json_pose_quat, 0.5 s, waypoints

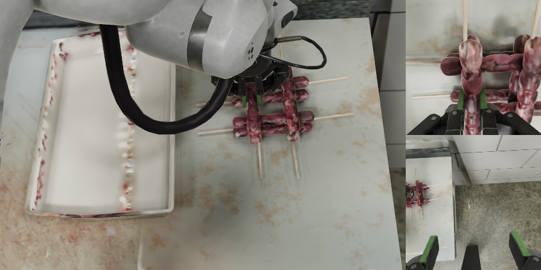R 350 -315 551, 48 1 -88, 0 -100 -1, 91. L 511 43 66, 0 0 -100, 8 -100 0, 20. Camera -8 5 856, 48 14 -86, 6 -99 -12
{"right": {"position": [0.350, -0.315, 0.551], "rotation": [0.004, -0.969, 0.002, -0.248], "gripper": 0.091}, "left": {"position": [0.511, 0.043, 0.066], "rotation": [0.002, 0.999, 0.039, -0.001], "gripper": 0.020}}

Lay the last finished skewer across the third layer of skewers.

{"left": {"position": [0.510, 0.044, 0.070], "rotation": [0.000, 0.999, 0.040, -0.002], "gripper": 0.044}}
